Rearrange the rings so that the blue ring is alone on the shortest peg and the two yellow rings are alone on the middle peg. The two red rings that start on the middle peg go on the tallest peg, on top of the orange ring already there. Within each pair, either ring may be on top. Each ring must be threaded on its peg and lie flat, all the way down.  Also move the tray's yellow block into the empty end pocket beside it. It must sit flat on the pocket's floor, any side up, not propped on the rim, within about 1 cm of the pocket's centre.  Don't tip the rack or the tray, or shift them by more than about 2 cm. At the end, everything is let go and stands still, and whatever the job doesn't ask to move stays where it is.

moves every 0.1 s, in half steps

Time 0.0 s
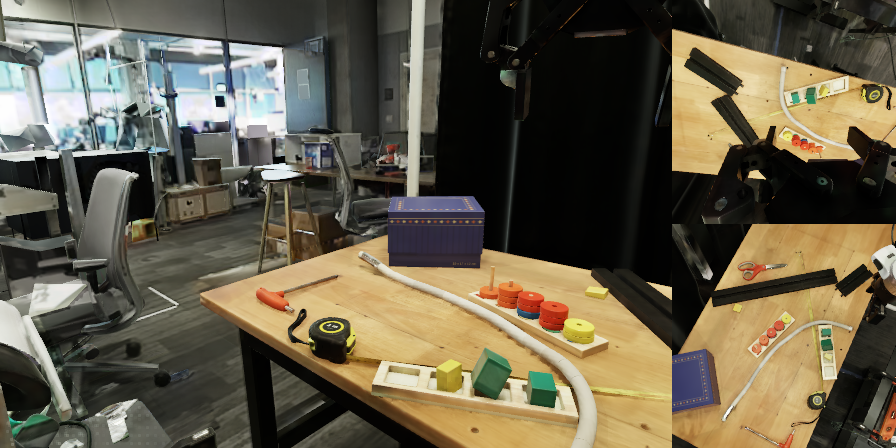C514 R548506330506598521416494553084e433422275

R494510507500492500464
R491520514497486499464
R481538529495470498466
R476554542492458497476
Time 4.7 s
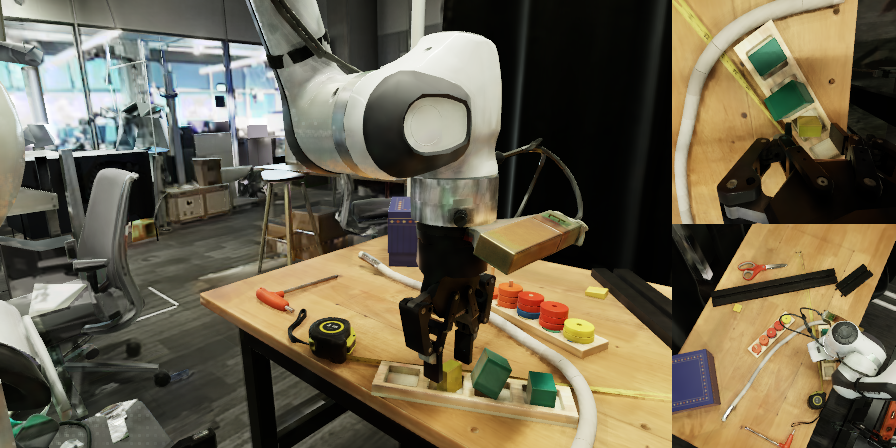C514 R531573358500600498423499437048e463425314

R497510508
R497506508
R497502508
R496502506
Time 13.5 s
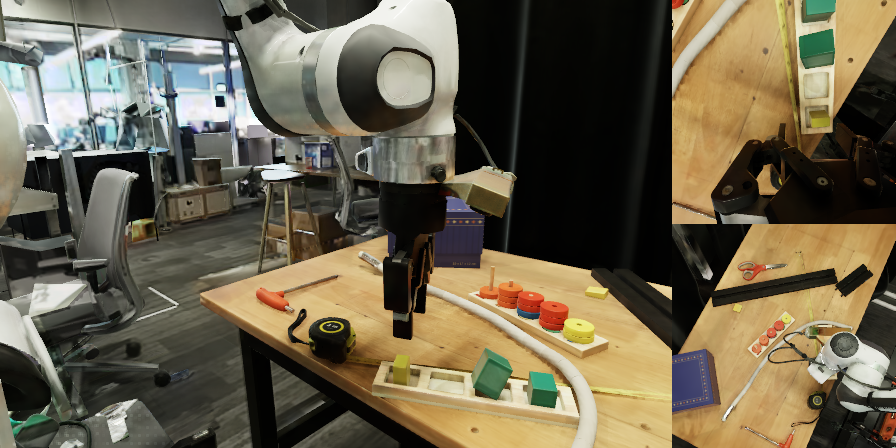C514 R523562367500600501459501409062e457422306

R561476534497528499500
R567494540496530501500
R577506549496534501500
R565512541494528502500
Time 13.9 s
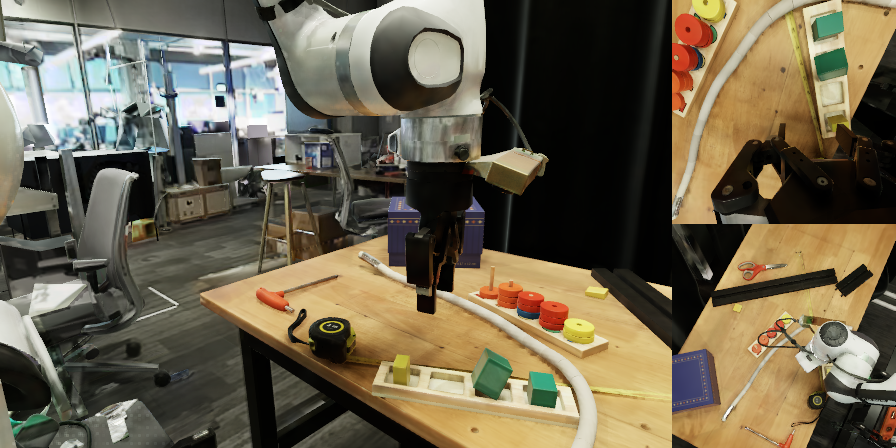C514 R532559372501600502447502415062e459423310

R569514544494528502500
R572512547494530502500
R581508554496534501500
R569506544496528501500
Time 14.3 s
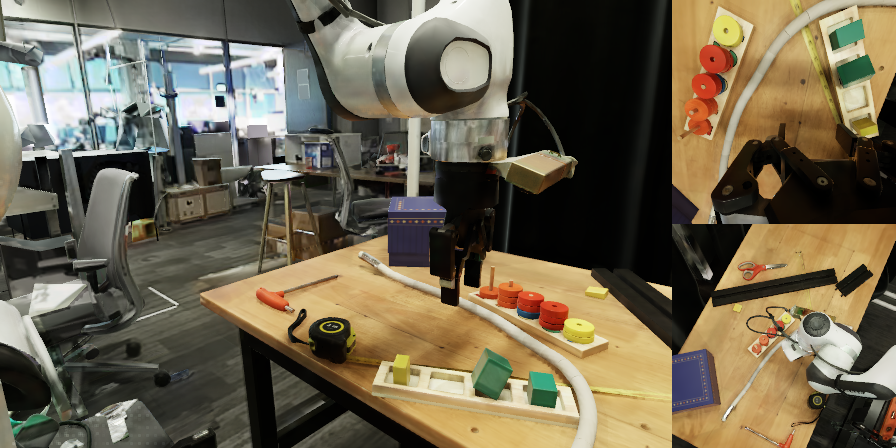C514 R542560379500600501436501423062e465427319

R572506547496528501500
R575506550496530501500
R582506556498534501500
R569506546498528501500
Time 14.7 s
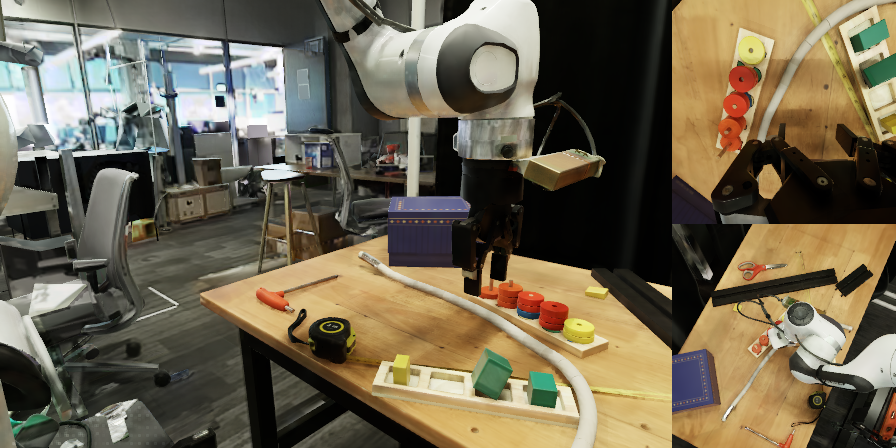C514 R552560386500600501426501432062e470432326

R570506548496528501500
R574506551496530501500
R579502555497530499500
R571502550497526499500
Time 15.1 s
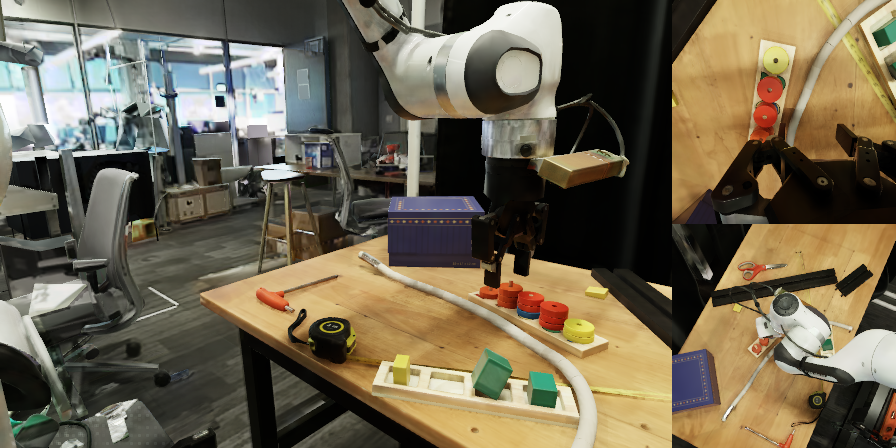C514 R561560392500600501418501442062e475437332

R562510542497524499500
R551514538496522501500
R545516532498520501500
R540514530498518501500
